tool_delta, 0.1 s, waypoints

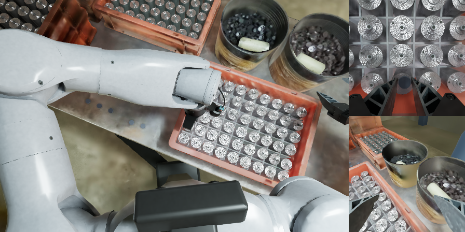R 402 525 185, -37 58 73, 89 1 45, 78. L 63 695 154, 9 99 -4, -35 -1 -94, 20. Camera 803, 0 98 21, 100 0 0

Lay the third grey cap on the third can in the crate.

L499498500501498500504
